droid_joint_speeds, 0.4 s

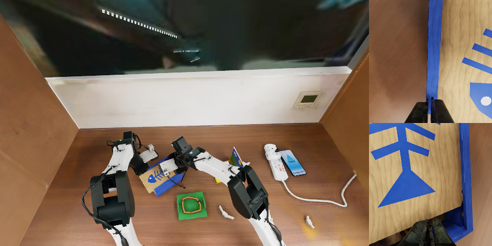R joints 40 135 109 -29 -12 -81, 427 163 78, 30 53 -80, 73 42 55, 0. L joints 10 112 87 -58 10 64, 393 293 90, 14 -16 -98, -80 -60 -2, 0. Camera -49 68 882, 69 2 -72, 0 -100 -3

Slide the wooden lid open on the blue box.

[0.02, 0.00, -0.08, 0.05, 0.03, 0.03, 1.00, 0.00, 0.00, 0.00, 0.00, 0.00, 0.00, 1.00]
